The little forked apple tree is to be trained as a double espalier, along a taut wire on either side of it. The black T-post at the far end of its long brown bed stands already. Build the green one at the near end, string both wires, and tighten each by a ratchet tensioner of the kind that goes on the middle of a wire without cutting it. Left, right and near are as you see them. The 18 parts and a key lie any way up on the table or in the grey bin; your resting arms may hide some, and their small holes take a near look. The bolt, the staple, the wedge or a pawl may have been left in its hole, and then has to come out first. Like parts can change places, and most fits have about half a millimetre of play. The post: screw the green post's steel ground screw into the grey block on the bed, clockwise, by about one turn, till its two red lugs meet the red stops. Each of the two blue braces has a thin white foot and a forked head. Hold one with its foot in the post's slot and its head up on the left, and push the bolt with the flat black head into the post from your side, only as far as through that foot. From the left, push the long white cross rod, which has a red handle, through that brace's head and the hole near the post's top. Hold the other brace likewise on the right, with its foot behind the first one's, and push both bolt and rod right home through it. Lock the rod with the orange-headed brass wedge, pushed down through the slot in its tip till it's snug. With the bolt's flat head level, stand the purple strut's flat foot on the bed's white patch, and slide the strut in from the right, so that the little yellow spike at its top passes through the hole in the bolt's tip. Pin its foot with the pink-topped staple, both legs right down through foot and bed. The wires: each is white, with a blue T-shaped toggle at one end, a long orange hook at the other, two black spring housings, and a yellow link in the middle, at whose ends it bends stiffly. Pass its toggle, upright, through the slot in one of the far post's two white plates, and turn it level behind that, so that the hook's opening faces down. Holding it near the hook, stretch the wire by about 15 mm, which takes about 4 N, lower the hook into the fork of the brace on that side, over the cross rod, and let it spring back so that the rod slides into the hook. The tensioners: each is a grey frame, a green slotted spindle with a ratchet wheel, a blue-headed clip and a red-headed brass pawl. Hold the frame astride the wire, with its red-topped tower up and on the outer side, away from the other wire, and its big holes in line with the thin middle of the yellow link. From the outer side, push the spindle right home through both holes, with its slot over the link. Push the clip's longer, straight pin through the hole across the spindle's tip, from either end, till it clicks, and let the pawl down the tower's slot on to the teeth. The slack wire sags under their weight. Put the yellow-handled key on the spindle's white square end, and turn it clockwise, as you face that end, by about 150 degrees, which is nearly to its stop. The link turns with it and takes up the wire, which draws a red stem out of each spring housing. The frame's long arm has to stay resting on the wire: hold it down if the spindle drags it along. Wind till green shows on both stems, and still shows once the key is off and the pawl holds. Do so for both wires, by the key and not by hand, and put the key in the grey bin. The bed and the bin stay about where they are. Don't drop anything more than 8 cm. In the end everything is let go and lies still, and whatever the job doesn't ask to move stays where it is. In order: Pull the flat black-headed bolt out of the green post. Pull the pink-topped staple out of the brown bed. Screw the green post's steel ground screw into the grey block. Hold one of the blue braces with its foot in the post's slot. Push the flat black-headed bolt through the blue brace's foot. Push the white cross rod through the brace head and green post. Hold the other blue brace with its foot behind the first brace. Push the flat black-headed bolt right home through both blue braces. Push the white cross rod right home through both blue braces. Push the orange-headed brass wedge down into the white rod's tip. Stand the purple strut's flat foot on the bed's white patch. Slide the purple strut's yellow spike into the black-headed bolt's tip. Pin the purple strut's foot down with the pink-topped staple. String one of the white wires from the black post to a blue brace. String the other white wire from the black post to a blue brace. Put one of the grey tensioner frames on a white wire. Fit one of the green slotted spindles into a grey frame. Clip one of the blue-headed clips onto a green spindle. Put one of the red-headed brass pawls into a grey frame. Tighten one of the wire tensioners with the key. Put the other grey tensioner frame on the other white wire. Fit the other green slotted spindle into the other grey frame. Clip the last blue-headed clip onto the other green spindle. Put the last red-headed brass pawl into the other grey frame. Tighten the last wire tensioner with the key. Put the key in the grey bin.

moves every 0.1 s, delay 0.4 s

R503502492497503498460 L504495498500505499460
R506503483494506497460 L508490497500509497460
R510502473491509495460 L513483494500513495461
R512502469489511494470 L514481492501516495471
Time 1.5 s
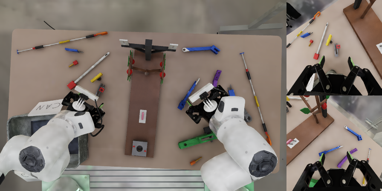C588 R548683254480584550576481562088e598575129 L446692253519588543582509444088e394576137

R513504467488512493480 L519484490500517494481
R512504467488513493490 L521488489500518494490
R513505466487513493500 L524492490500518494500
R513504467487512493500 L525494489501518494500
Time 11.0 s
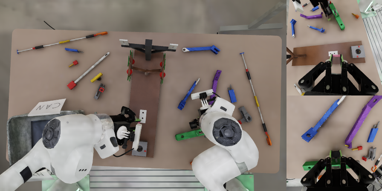C588 R560706227512599501595489530030e592575137 L488687223547588497472511405031e383578151

L486503481510508515490
L486503481510507515490
L487503480510507515490
L486502481510507515490
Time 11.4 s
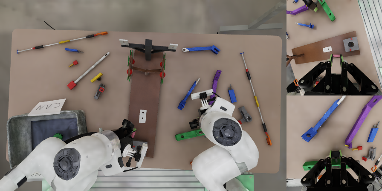C588 R560706227512599501595489530030e592575137 L483688216530595504460516410031e381577145

L486502481510507515490
L487502482510507515490
L487503481511507514490
L487503481511508514490
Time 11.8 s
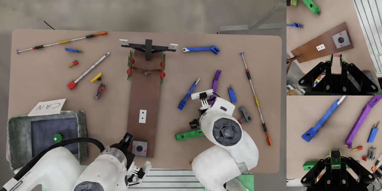C588 R560706227512599501595489530030e592575137 L478690207509598516445518418031e381577139

L487503482510508514490
L487503483510507515490
L489503482511507515490
L490505481511508514490
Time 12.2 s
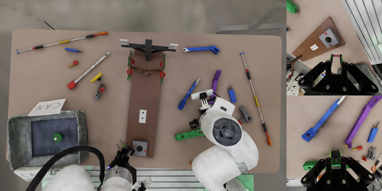C588 R560706227512599501595489530030e592575137 L472692199491595530432516429031e382577135

L490506482510508514490
L489507484510507514490
L490508484511507514490
L493512486508506510490
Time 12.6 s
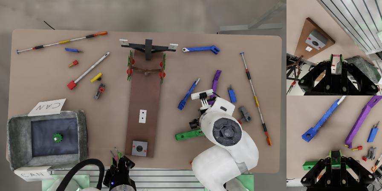C588 R560706227512599501595489530030e592575137 L467694191476586545421510439031e384576132

L495514491505504506490
L497512497503502503490
L500510500
L501509500
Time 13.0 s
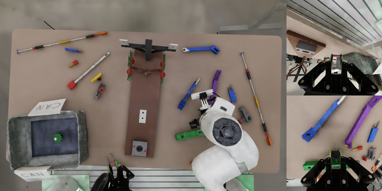C588 R560706227512599501595489530030e592575137 L462698183466573559414501449031e390576132

L501508502
L501504503
L501504502
L501505502
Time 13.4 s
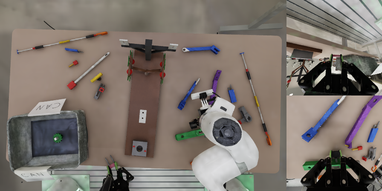C588 R560706227512599501595489530030e592575137 L461703182464571561413499450031e396576133

L501508501
L501508501
L502504501
L502500502
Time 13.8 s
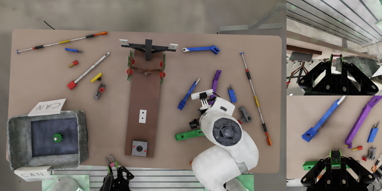C588 R560706227512599501595489530030e592575137 L461705182464571561413499450031e398576133

L501499502
L501499502
hold
hold
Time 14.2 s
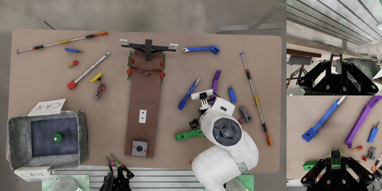C588 R560706227512599501595489530030e592575137 L461707182464571561413499450031e400576134

hold
hold
L500500500500500500515
L500500500500500500515
L500500500500500500515
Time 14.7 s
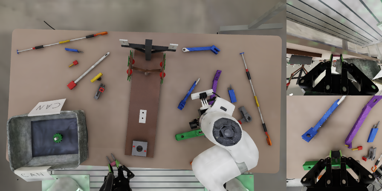C588 R560706227512599501595489530030e592575137 L461707183465571561413500450031e400576134

L500500500500500500509
hold
hold
hold
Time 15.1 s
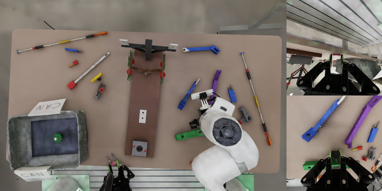C588 R560706227512599501595489530030e592575137 L461707183465571561413500450046e400576134

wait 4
L503495496
L505490491
L508483486
L508480484
L505488490
L501497496
